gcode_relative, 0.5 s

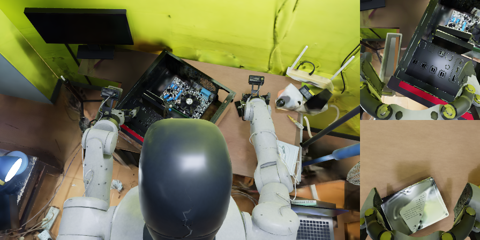R 624 -347 47, 67 -17 -73, -13 -98 12, 120. L 457 251 268, 80 -11 -59, -15 -99 -2, 121. Camera 6 -10 1352, 34 2 -94, 4 -100 -1

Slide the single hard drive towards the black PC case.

T1 G91 G1 X5.9 Y-0.2 Z-22.1 A0.0 B-1.0 C-0.9 S119.9
